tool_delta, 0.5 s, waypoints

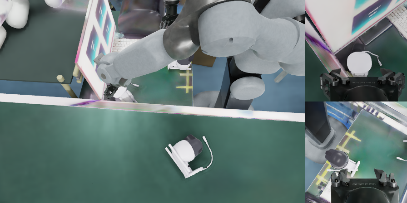R 91 731 726, 5 95 -30, -89 -10 -45, 71. L -155 765 462, -14 94 32, 66 -16 74, 102. Camera 947, 0 89 46, 100 0 0

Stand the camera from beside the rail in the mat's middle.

R500500500500500500499 L500498527501500497501
